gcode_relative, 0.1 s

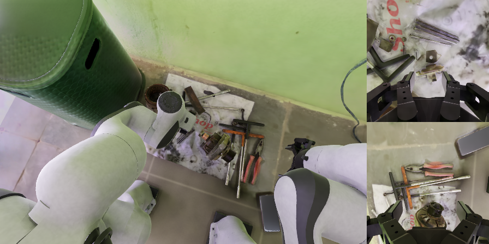R 335 -228 335, 3 0 -100, -100 0 -3, 85. L 376 183 108, 2 4 -100, -99 11 -1, 44. Camera 231 80 921, 20 7 -98, 34 -94 0

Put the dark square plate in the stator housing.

T2 G91 G1 X-1.0 Y-1.0 Z-9.0 A-0.2 B0.1 C-0.5 S44.3
